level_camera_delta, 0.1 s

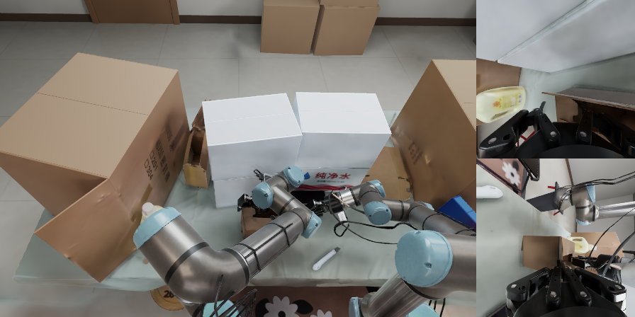R 252 1081 543, -89 44 -11, -43 -90 -6, 2. L 41 1086 559, -48 87 2, 87 48 -2, 70. Camera 1239, 0 80 61, 100 0 0

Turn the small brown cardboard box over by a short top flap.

R501500500500500500498 L483482498513500485485
